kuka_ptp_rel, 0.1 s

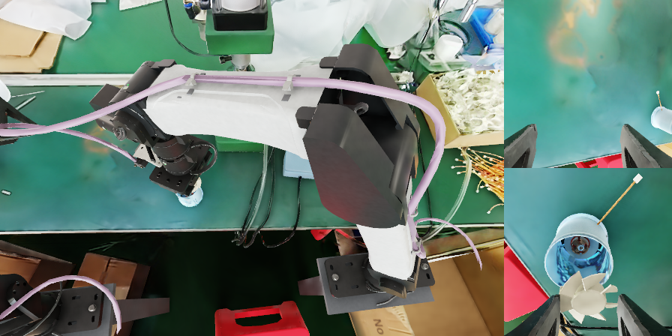R joints 59 121 99 -69 0 -1, 206 35 86, -1 -2 -100, 87 -49 0, 38. L joints 17 82 65 -60 26 12, 296 321 168, 32 -37 -87, -3 -93 38, 56. Camera -9 -54 580, 42 -6 -90, -11 -99 2

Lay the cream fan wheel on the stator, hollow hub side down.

R: GRIP(34.2)
L: PTP_REL {A1 0.02, A2 -0.03, A3 -0.01, A4 -0.20, A5 -0.01, A6 0.17}
L: GRIP(56.3)
